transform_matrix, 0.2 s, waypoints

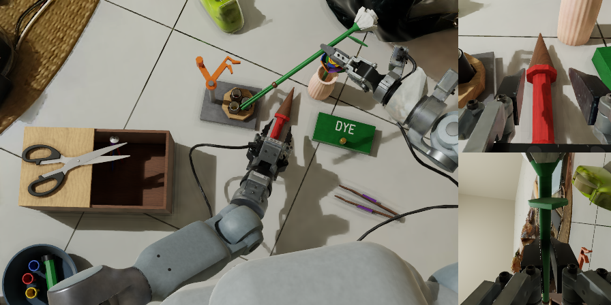R 470 -194 311, 74 64 -19, -1 -28 -96, 9. L 387 -113 56, 75 -47 -46, -52 -85 0, 41. Camera 115 53 1435, 16 -3 -99, -17 -99 0
right matrix: 0.670 -0.007 0.743 0.470 -0.715 -0.279 0.641 -0.194 0.203 -0.960 -0.192 0.311; gripper: 0.009
left matrix: 0.396 -0.524 0.754 0.387 -0.239 -0.852 -0.467 -0.113 0.887 0.005 -0.463 0.056; gripper: 0.041

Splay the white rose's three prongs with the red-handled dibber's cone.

right matrix: 0.670 -0.006 0.742 0.470 -0.714 -0.277 0.642 -0.193 0.202 -0.961 -0.190 0.311; gripper: 0.000
left matrix: 0.398 -0.519 0.756 0.394 -0.250 -0.855 -0.455 -0.111 0.883 -0.007 -0.470 0.033; gripper: 0.044
